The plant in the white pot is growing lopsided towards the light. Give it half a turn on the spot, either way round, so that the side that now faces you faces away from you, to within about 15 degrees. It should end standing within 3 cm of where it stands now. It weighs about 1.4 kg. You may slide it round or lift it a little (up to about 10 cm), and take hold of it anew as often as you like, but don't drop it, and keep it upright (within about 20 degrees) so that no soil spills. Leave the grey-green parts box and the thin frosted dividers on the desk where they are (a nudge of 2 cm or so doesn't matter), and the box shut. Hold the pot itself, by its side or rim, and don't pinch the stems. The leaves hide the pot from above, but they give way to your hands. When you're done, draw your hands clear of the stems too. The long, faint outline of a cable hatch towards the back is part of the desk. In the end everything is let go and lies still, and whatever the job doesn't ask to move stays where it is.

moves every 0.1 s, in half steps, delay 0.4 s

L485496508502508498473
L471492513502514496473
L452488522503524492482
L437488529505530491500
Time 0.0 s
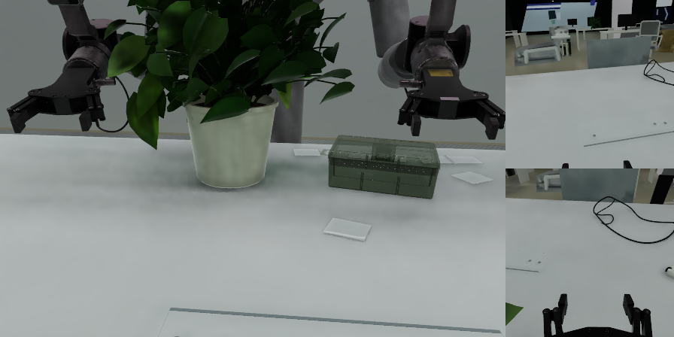C519 R441527372507527404400502494071e443522514 L555526361479527406403502522071e583521500

L452486522501524494500
L450486522501522494500
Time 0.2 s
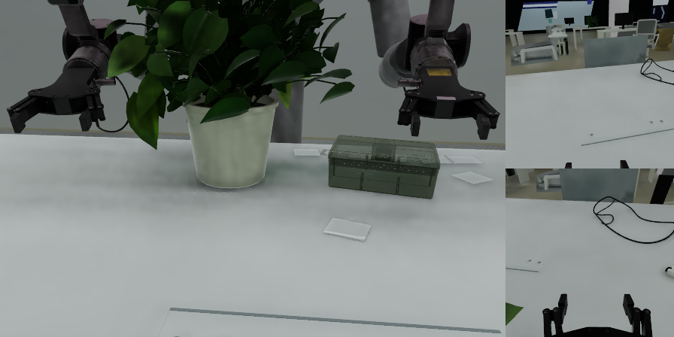C519 R441527372507527404400502494071e443522514 L553526362476528407403503525055e584521500

L441490527503526492500
L446488522501524492500
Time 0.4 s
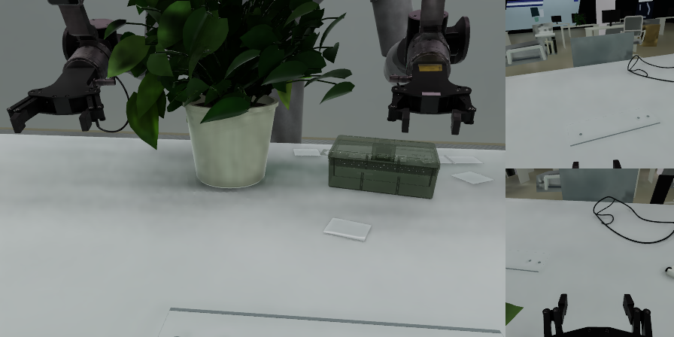C519 R441527372507527404400502494071e443522514 L547525364469530410406505534045e587520500

L448488522501524492500
L439490527503528492500
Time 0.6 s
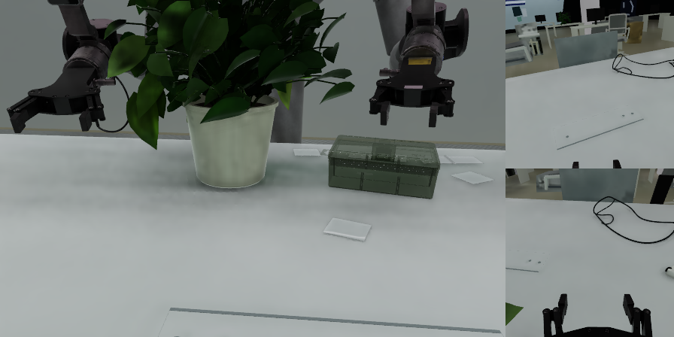C519 R441527372507527404400502494071e443522514 L542524367462532413409506542045e589519499

L446490522503524492500
L448490522503524492500
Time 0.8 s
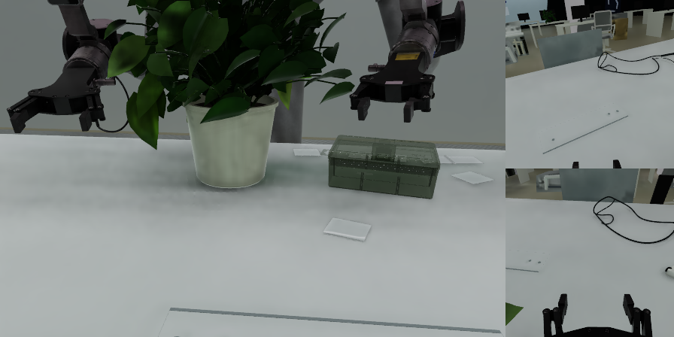C519 R441527372507527404400502494071e443522514 L536523369455534417414508550045e592518497

L439490527503528492500
L450492522501522492500
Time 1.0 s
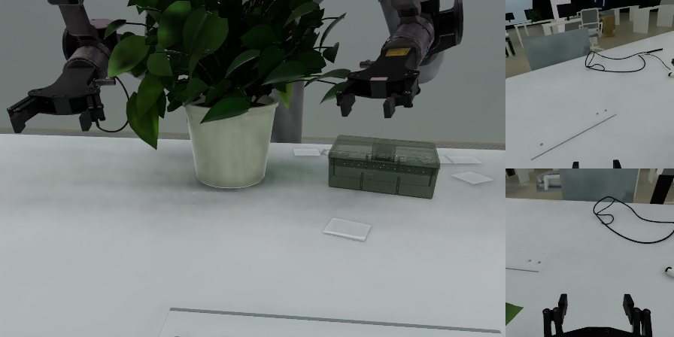C519 R441527372507527404400502494071e443522514 L531523372449536422419510558045e593517495

L450494522501524492500
L441494529503530490500
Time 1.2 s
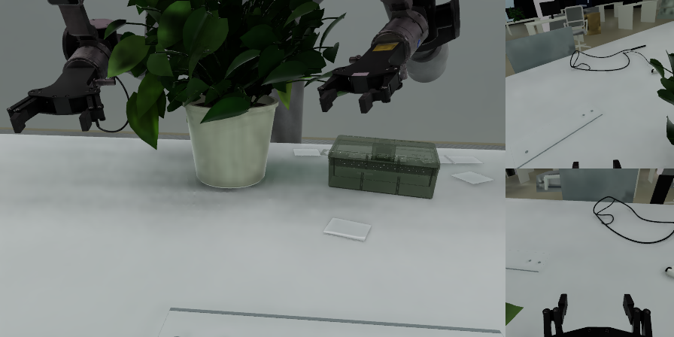C519 R441527372507527404400502494071e443522514 L525522374443539427425511565045e595516492

L456494519503522492500
L456494519503524492500
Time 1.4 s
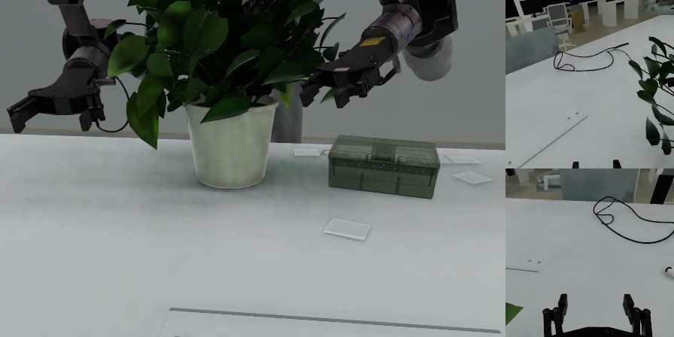C519 R441527372507527404400502494071e443522514 L519521377438541433431512572045e596514489

L445498528505532489500
L464496516501520494500
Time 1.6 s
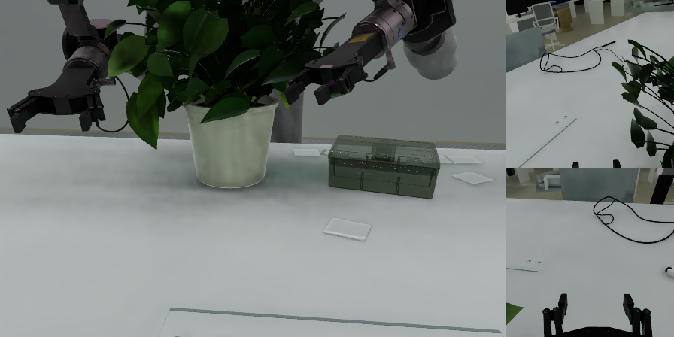C519 R441527372507527404400502494071e443522514 L514521380433543440439513578045e597513486

L467496514501520494500
L455500525503530490500
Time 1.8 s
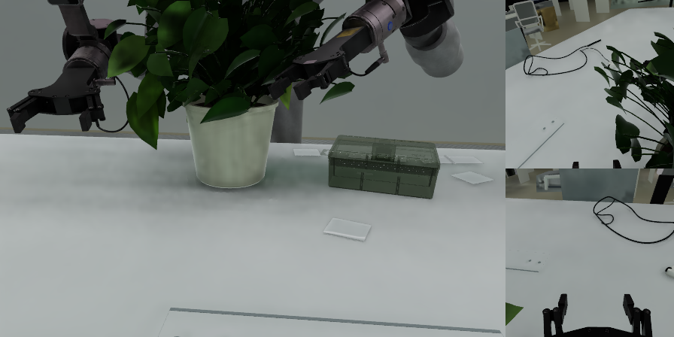C519 R441527372507527404400502494071e443522514 L510520382430545444444514582045e598512482

L447496526503536488500
L450496524503536488500
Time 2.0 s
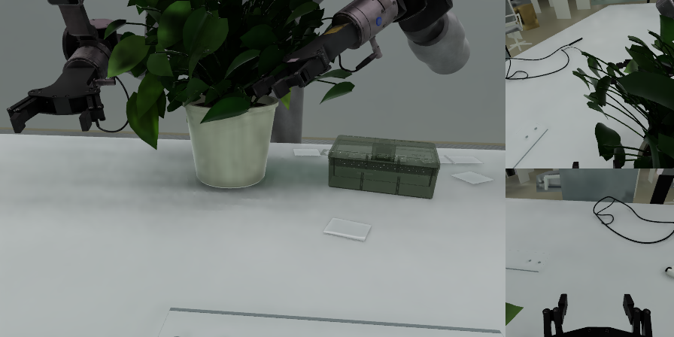C519 R441527372507527404400502494071e443522514 L504520385425549455455513588045e598509477

L454496521505536489500
L458496521505538489500
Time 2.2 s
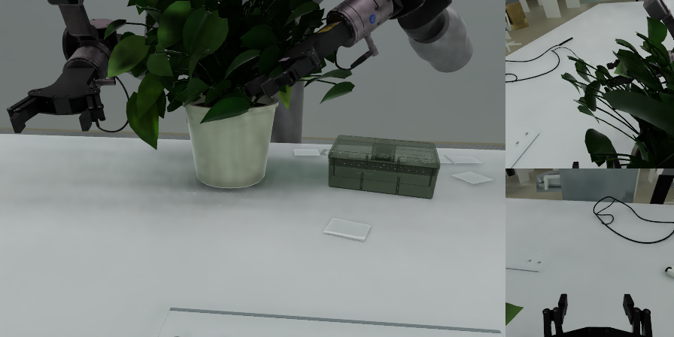C519 R441527372507527404400502494071e443522514 L500520388423551462463513592045e597508473

L466500518503536490500
L468502516503536490500
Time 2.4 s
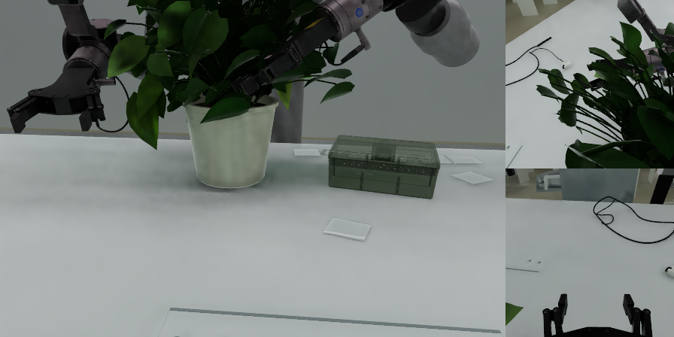C519 R441527372507527404400502494071e443522514 L496520390421554470472513595045e597505469

L474504515505536489500
L475504513505536487500
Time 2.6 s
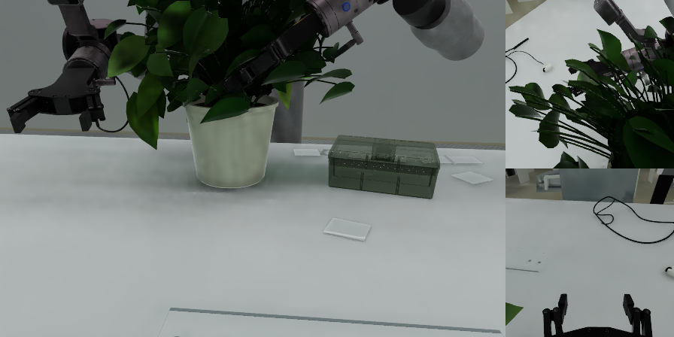C519 R441527372507527404400502494071e443522514 L490520394420558485489511599045e594501461

L481506510503536488500e463438444
L483506508503536490500e460432446
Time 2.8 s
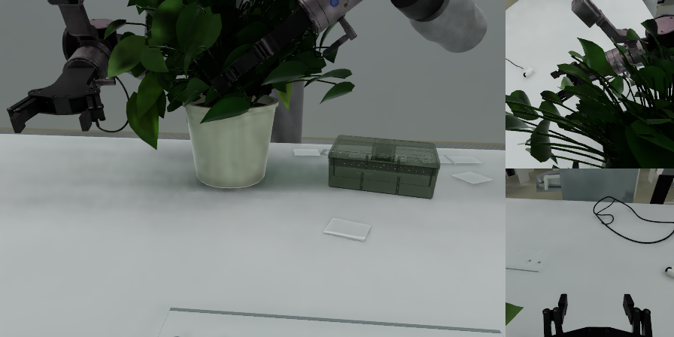C519 R441527372507527404400502494071e443522514 L487520396421561496503510599045e592497455

L492512503503536488500
L490512503505536487500
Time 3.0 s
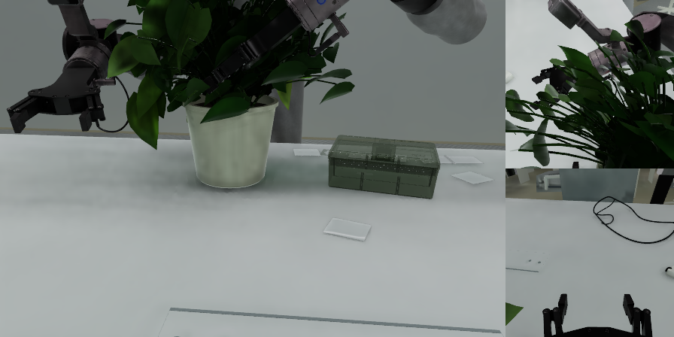C519 R441527372507527404400502494071e443522514 L485521398424564508516508598045e588493450

L492518501503522492500
L499522494497508494500
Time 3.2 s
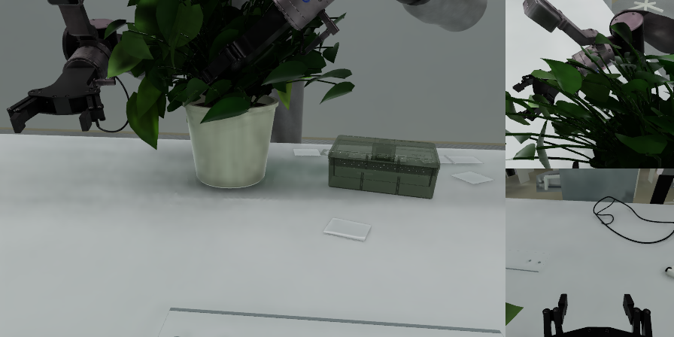C519 R441527372507527404400502494071e443522514 L482521400428566519530505595045e584487445

L500522502500504498500e497480492
L496518504e497476490
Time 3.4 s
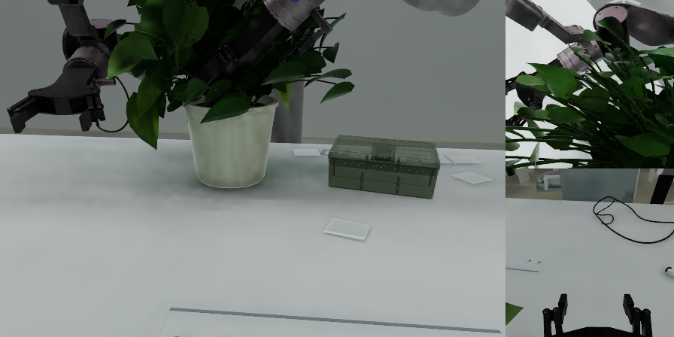C519 R441527372507527404400502494071e443522514 L482523401433568530542502591045e579481441

L504518498500504496500
L504512498
